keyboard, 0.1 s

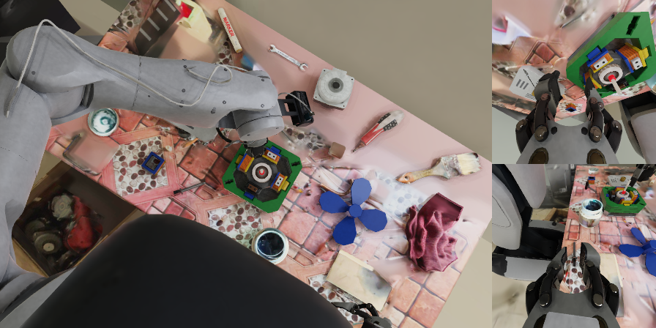R 173 997 -145, -83 35 44, 47 0 89, 24. L 14 1007 210, 0 100 0, 26 0 -97, 43. Camera 1078, 0 99 15, 100 0 0

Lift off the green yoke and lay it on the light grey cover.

L> d1 f7 w1
